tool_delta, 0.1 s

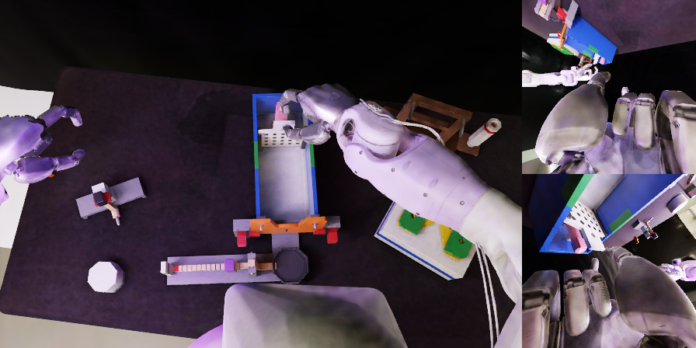R 52 868 375, -50 86 6, 0 7 -100, 23, tips -54 -79 195, -49 -106 194, -28 -77 100, -9 -79 93, 10 -87 83. L -323 760 293, 54 79 29, -14 -26 96, 42, tips -53 71 198, -51 121 198, -23 75 103, -3 77 97, 16 85 87. Camera 1045, 0 96 29, 100 0 0

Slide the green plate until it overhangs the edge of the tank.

R502501500500500500505t500500500i500500500 L500500500500500500503t500501500i500499500
